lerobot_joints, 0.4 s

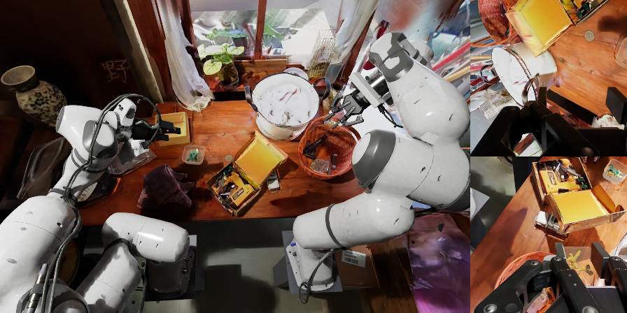R joints 5 -9 -33 -121 24 83 30, 387 -356 348, -20 63 -75, 89 43 12, 36. L joints -17 -56 32 -162 -23 124 15, 351 225 358, 30 -68 -67, 10 72 -68, 70. Camera -181 28 1105, 50 -2 -87, -5 -100 0
{"right_j1.pos": 5.0, "right_j2.pos": -8.6, "right_j3.pos": -32.6, "right_j4.pos": -120.6, "right_j5.pos": 24.0, "right_j6.pos": 83.0, "right_j7.pos": 30.3, "right_grip.pos": 41, "left_j1.pos": -16.6, "left_j2.pos": -55.7, "left_j3.pos": 31.6, "left_j4.pos": -161.7, "left_j5.pos": -23.3, "left_j6.pos": 124.4, "left_j7.pos": 15.0, "left_grip.pos": 78}

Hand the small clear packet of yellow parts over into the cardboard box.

{"right_j1.pos": 5.8, "right_j2.pos": -16.4, "right_j3.pos": -29.3, "right_j4.pos": -130.8, "right_j5.pos": 31.4, "right_j6.pos": 84.7, "right_j7.pos": 38.3, "right_grip.pos": 0, "left_j1.pos": -25.4, "left_j2.pos": -52.9, "left_j3.pos": 40.9, "left_j4.pos": -162.0, "left_j5.pos": -32.6, "left_j6.pos": 124.0, "left_j7.pos": 21.2, "left_grip.pos": 79}
